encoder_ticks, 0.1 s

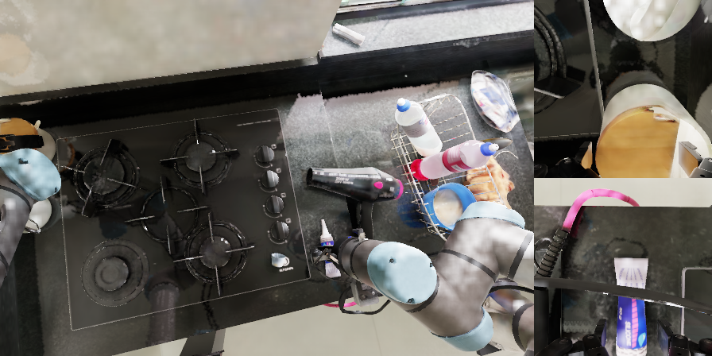R joints 132 -75 123 -139 -90 42, 263 13 15, 0 1 -100, 0 100 1, 56. L joints 104 -61 102 -150 -95 18, 635 670 61, 34 -1 -94, 8 100 2, 88. Camera 377 215 671, 13 -12 -98, -19 -98 10
3548,1195,3452,469,1024,2521,56,3233,1353,3211,340,962,2253,88

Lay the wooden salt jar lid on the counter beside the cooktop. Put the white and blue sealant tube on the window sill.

3548,1196,3452,469,1024,2520,52,3232,1352,3211,340,962,2252,84
